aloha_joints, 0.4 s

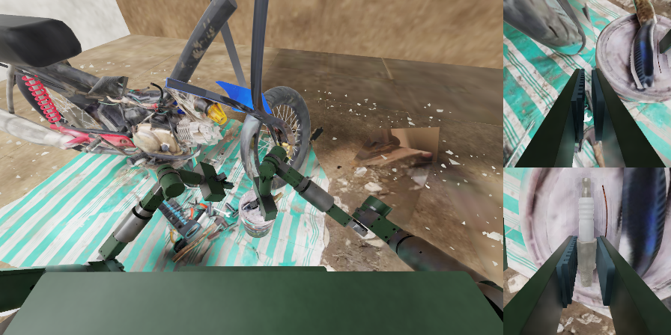R joints 143 -93 -143 -79 42 113 -47, 462 -45 229, 0 0 -100, 96 27 0, 17. L joints -103 -83 132 -118 -24 81 15, 549 96 293, 32 -58 -75, -90 -43 -5, 7. Torso joints 196. Base. Camera 141 2 911, 64 0 -77, 0 -100 0
[-1.790, -1.448, 2.305, -2.061, -0.414, 1.413, 0.254, 0.08, 2.495, -1.631, -2.488, -1.374, 0.727, 1.970, -0.814, 0.19, 0.196, 0.000, 0.000, 0.000]

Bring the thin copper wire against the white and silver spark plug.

[-1.790, -1.448, 2.305, -2.061, -0.414, 1.413, 0.254, 0.07, 2.495, -1.630, -2.488, -1.372, 0.727, 1.967, -0.811, 0.36, 0.196, 0.000, 0.000, 0.000]
